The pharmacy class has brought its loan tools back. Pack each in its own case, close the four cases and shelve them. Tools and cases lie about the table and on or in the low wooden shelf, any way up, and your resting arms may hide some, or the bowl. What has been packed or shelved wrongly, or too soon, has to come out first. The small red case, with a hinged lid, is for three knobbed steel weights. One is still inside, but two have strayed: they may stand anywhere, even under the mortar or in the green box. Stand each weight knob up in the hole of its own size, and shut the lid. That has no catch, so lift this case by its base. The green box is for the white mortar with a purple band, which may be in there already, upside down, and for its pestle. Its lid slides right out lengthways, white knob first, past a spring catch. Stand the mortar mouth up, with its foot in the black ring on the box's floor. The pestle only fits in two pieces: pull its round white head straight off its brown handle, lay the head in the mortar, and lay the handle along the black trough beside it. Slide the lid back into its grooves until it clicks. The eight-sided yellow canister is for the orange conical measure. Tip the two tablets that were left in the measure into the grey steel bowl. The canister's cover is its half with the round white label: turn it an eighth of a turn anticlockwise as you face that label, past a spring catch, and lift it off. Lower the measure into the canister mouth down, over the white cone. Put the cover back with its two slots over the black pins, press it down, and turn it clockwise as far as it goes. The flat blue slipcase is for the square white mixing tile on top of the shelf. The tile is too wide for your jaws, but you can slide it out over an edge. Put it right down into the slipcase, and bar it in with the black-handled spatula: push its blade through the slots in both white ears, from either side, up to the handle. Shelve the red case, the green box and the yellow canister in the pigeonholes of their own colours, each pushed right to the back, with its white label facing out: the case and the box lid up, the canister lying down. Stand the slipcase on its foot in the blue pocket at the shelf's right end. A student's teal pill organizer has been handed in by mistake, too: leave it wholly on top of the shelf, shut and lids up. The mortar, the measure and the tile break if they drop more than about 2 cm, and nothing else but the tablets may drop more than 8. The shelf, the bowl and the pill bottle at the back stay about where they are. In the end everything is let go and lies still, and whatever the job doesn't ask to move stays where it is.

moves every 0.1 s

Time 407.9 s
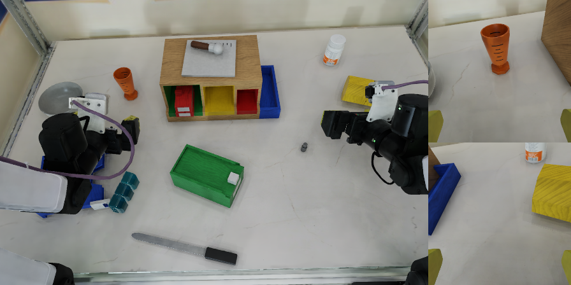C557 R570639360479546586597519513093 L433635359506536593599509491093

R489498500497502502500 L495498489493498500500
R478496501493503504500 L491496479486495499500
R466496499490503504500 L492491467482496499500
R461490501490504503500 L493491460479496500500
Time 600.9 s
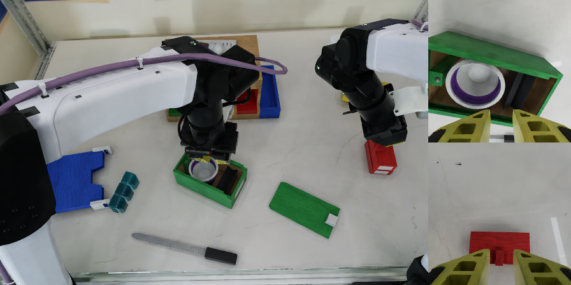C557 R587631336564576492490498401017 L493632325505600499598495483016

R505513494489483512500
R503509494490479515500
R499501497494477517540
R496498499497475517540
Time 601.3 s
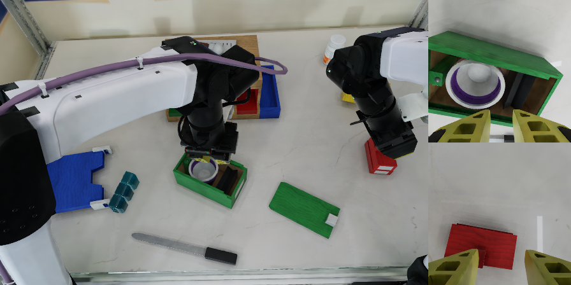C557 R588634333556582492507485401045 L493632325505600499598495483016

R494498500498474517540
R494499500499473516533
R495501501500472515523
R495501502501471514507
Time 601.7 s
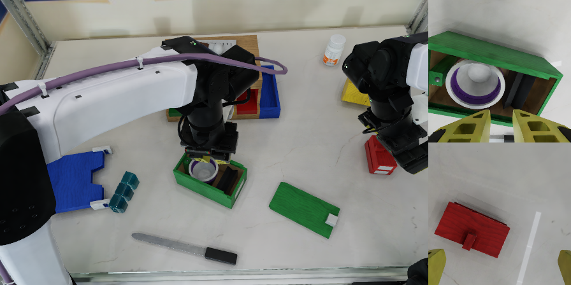C557 R586633330545589499531484406087 L493632325505600499598495483016

R496502503502471513500
R496503504504470512500
R497503504505470511500
R497502505507469510500
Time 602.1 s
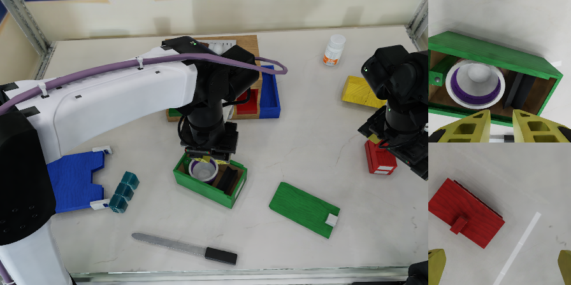C557 R586635327536593505551485415087 L493632325505600499598495483016

R496501508509469509500
R496500509510468508500
R496500510511468506500
R496499510513468505500
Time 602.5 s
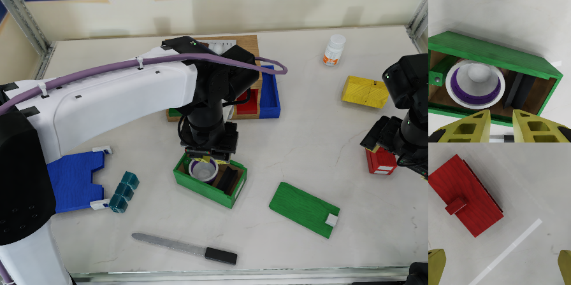C557 R586636324526596514572491431088 L493632325505600499598495483016

R496499511514468503500
R496498512515468502500
R496497513516468501500
R496496514517468500500
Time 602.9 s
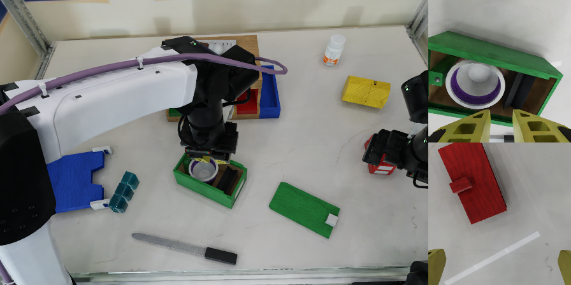C557 R586638320517595525589496454088 L493632325505600499598495483016

R496495514518469499500
R496494515519469498500
R497496517519472497500
R497497520519475497500
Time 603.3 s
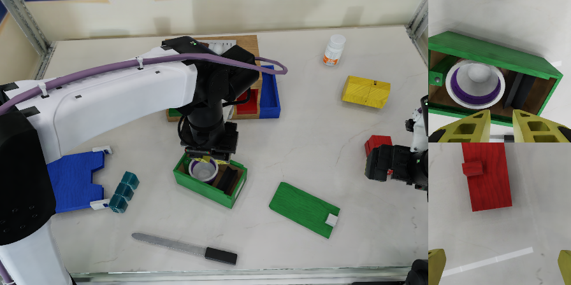C557 R586639318511593535597498475088 L493632325505600499598495483016

R497499524517482498500
R498498526516487499500
R499497527515491500500
R499496526514494500500
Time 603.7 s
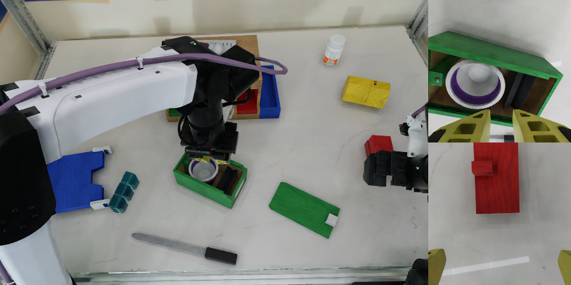C557 R586641319508592539599498484088 L493632325505600499598495483016

R499498524513495500500
R499499523512495500500
R499500522511495500500
R499498521511495500500
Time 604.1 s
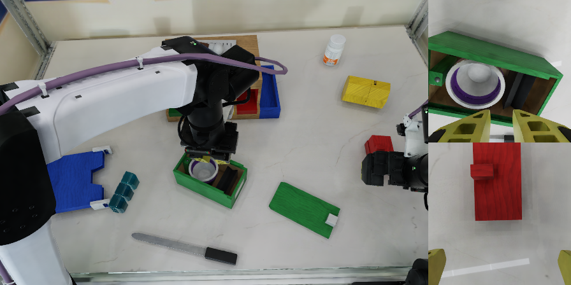C557 R586644321508591540599498484088 L493632325505600499598495483016

R499495520511496500500
R499493519511496500500
R499493518511496500500
R499493518511496500500
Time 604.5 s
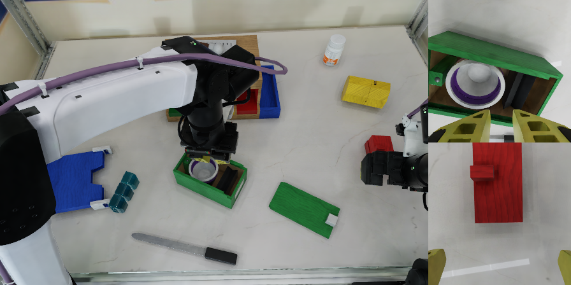C557 R586644321508591540599498484088 L493632325505600499598495483016

R499493518511496500500
R500492517511496500500
R500491516510497500500
R500490514509498500500
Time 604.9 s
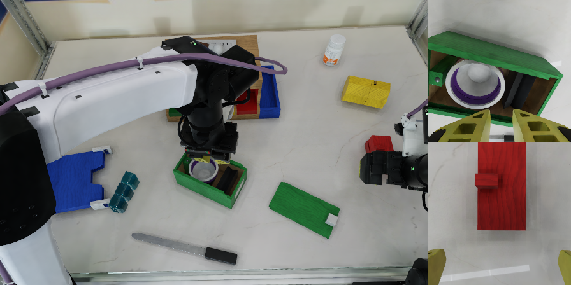C557 R585644323506589545599499488088 L493632325505600499598495483016

R500491512507499500500
R500495507504500500500
R501498503
hold
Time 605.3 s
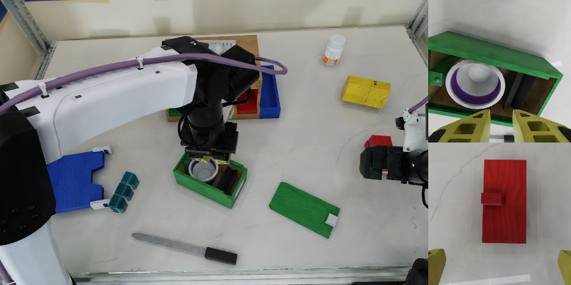C557 R585642326506587549599500488088 L493632325505600499598495483016

hold
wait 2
R501508505 L491498501504496499500
R502515511501501500500 L481495502508492498500
R502519513 L473482500511492495500
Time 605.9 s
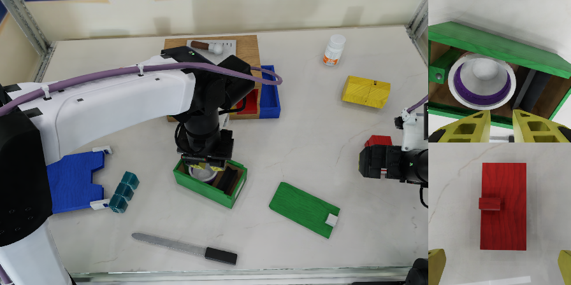C557 R586645327506587549599500488088 L489636322503600497599497485016

R502519512 L472461504515492490500
R502514513 L475448506518494486500
R502512513 L472451505518493487500
R501512511 L469460502517493490500
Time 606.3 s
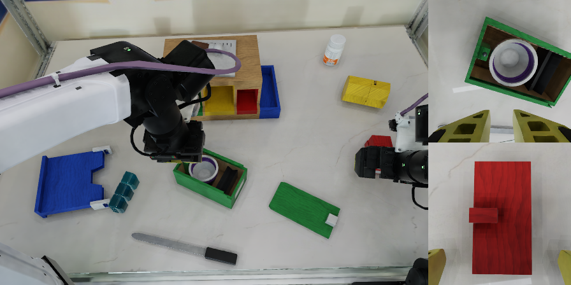C557 R586650330506587549599500487088 L479624322513599510599488493016

R501512509 L468466501516493492500
R500512507500500500500 L467466502517493492500
R500513506 L466464503519493492500
R500512505498500500500 L470466504518494493500
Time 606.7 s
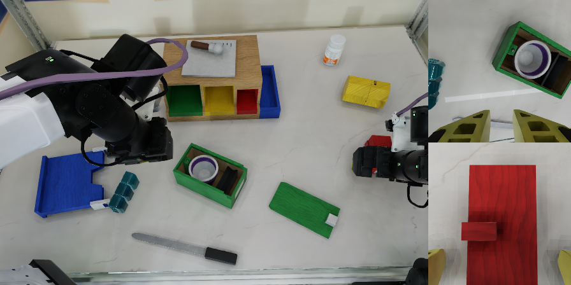C557 R587652332506586550599500487088 L469618320518596521598482500016

R500509503 L474468504518495494500
R500505502 L476472504516496495500
R500502502 L479476504514497497500
R500502501 L483477505513497497500
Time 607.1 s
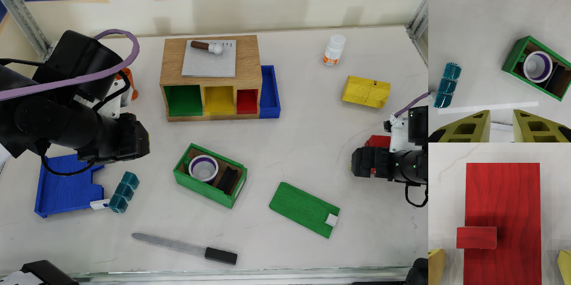C557 R587654332506587549599500487088 L460610319521592534597476504016

R500503501 L487480504512498498500
R500503501 L487483503511498498500
R500502501 L491485504510499499500
L494487505508500499500
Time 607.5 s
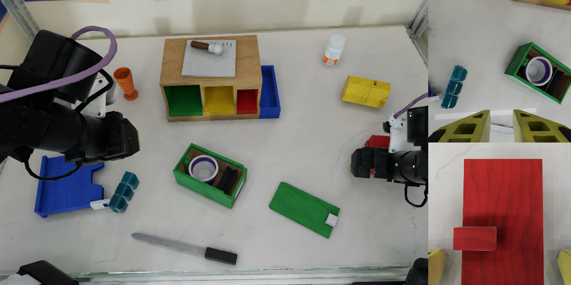C557 R587655332506587548599500487088 L457608319521590539596474506016

L497489505507501500500
L498490505507501499500
L499490505507501499500
L499490505507501499500
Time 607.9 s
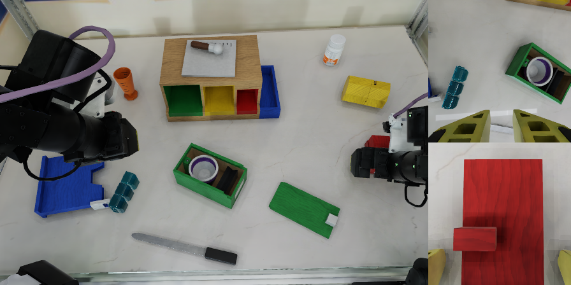C557 R587655332506587548599500487088 L457608319521590539597475506016

L499490505507501499500
L499492505505500499500
R500499501501500500460 L500496504503500500500
R500499500501500500460 L500499503
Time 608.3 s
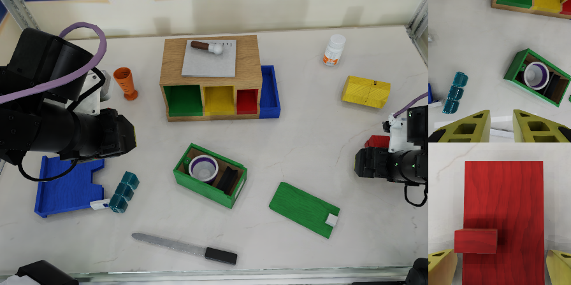C557 R587655332506587548599500487059 L456605320522587543596474504016

R500499500500500500460
R500499500500500500460
R500500500500500500460
R500499500500500500460
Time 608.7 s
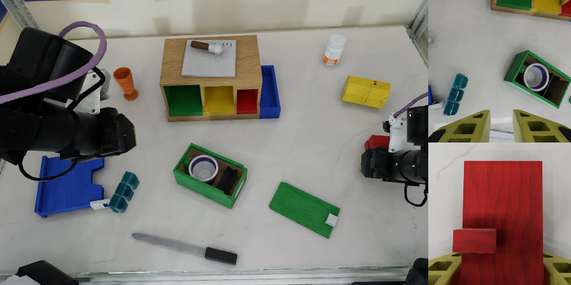C557 R587655332506587548599500487044 L456605320522587544596474503016

R500499500500500500460
R498485501501502500490
R495470503501504500490
R495469503502504500490
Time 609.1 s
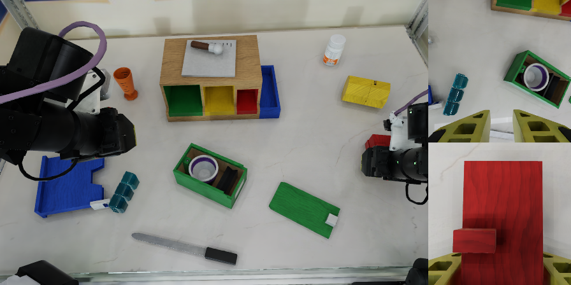C557 R586651333506588548599501487044 L456605320522587544596474503016

R482474506503503500490
R470487503501503501490
R464494500499503501490
R464493503499503501490
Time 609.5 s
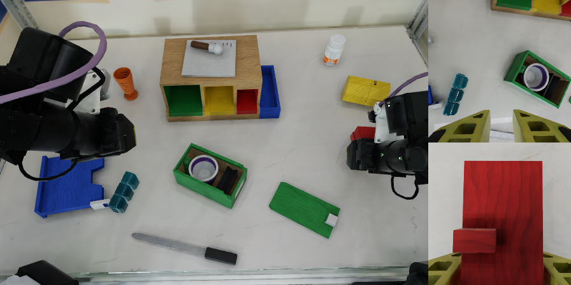C557 R576647334503587549599502490044 L456605320522587544596474503016

R466492507500504500490
R463492508500504499490
R476493506501505499490
R477492506501505499490
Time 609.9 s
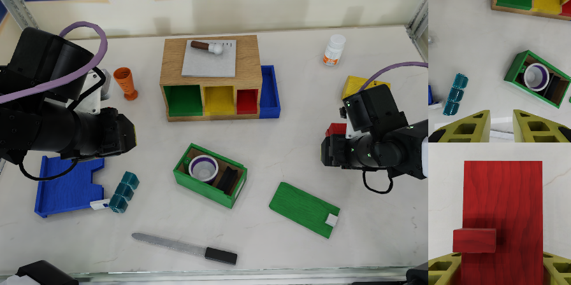C557 R562646336501588548600503493044 L456605321522587544596474503016

R475490506501505498490
R466489508501503497490
R472490506502503498490
R475490506502504498490
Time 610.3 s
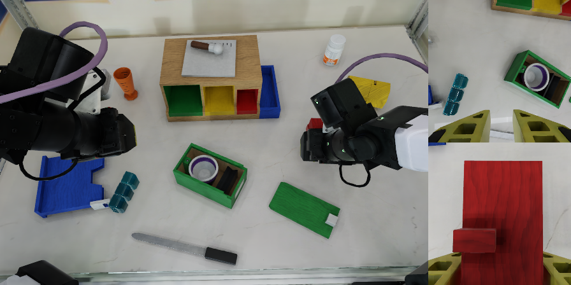C557 R552644338499588548600503496044 L456605321522587544596474503016

R475491505501504497490
R466490507501502497490
R474491506501502498490
R476491505501503497490
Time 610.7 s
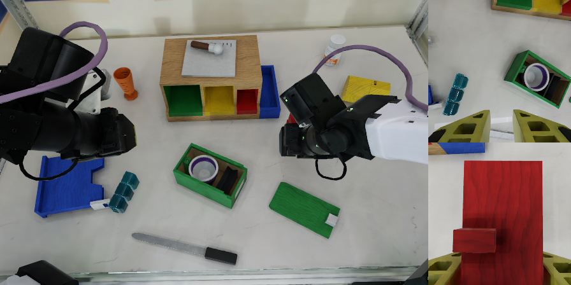C557 R540641340498588548600504497044 L456605321522587544596474503016

R475491505501503496490
R466490505501502496490
R475492504501502497490
R477491504501503497490
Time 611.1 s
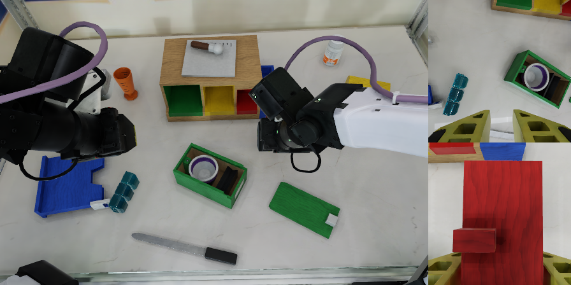C557 R529639342497588548600504500044 L456605321522587544596474503016

R477492505501503496490
R470492506501501495490
R468496507502500496490
R475501507502501496490
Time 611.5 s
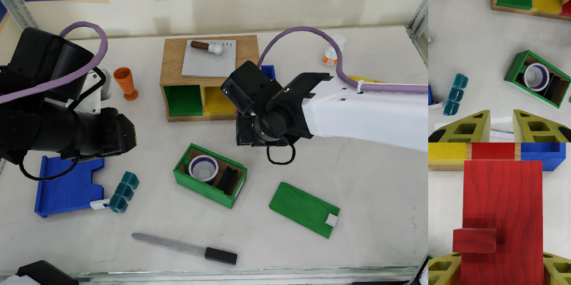C557 R517637345496588548600504502044 L456605321522587544596474503016

R488503506502502496490
R498509507502503495490
R503511508502503495490
R503513510503502496490
